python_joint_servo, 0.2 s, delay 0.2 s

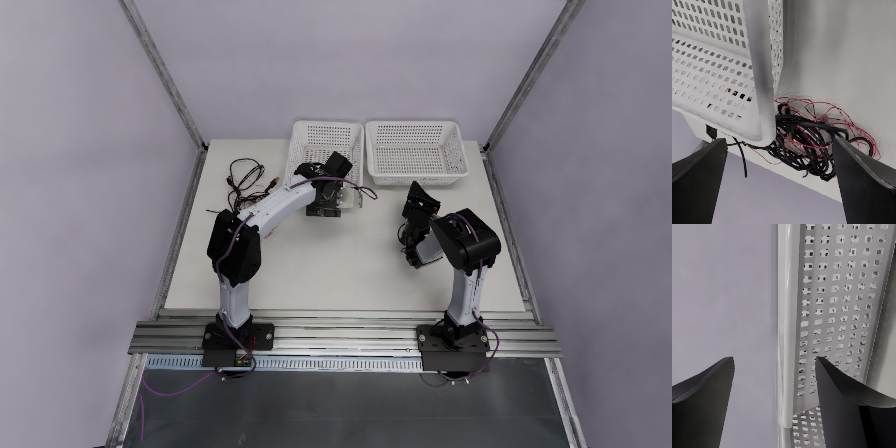R joints 22 115 33 78 44 91, 447 -227 118, 93 -38 -4, -5 -1 -100, 57. L joints -38 111 98 -55 -16 58, 389 100 156, 45 0 -89, -89 4 -45, 70. Camera -174 28 972, 50 0 -87, 1 -100 0
right.servo_j([0.383, 2.001, 0.570, 1.368, 0.766, 1.586])
right.gripper.move(0.057)
left.servo_j([-0.665, 1.934, 1.703, -0.960, -0.278, 1.007])
left.gripper.move(0.070)

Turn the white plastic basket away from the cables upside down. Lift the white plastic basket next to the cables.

right.servo_j([0.396, 2.061, 0.669, 1.329, 0.835, 1.589])
right.gripper.move(0.056)
left.servo_j([-0.633, 2.031, 1.705, -0.846, -0.264, 1.038])
